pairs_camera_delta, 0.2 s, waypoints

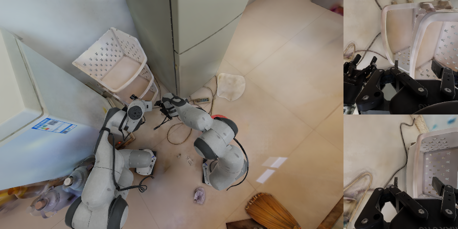R -133 -67 1076, -73 6 68, -58 -56 -59, 74. L -245 -106 877, -19 -29 94, -68 -65 -34, 73. Camera 1137, -7 -32 -94

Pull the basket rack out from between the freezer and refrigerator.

R: position x=-20 y=-4 z=+13 rotation rx=-0.6 ry=-2.0 rz=+1.2 grip=-1 | L: position x=-5 y=-2 z=+3 rotation rx=+0.5 ry=-0.5 rz=+1.1 grip=+1
